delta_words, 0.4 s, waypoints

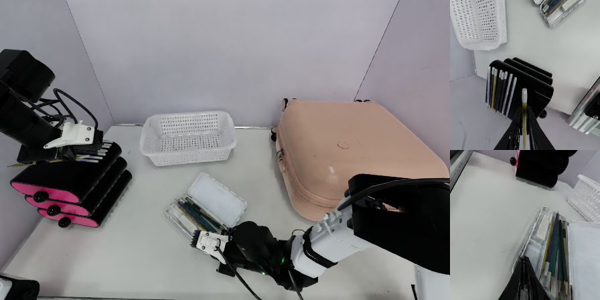R -41 575 259, -79 47 38, 26 -31 92, 0. L -355 340 360, 2 93 36, 17 35 -92, 5. Camera 601, 1 66 75, 100 -2 0

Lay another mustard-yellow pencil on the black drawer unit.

R right 0 tipaway 0 L left 20 down 31 away 36 tipaway 4 cw 16 tipleft 4 close 5
